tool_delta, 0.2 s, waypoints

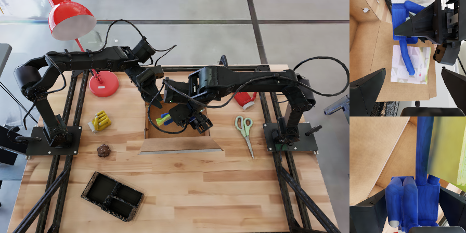R 49 644 294, -19 97 12, -54 -21 82, 60. L -46 612 324, 64 18 -75, 6 -98 -19, 79. Camera 834, 1 92 40, 100 -1 0

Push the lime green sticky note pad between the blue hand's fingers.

R500500500500500500460 L501501497500500500501
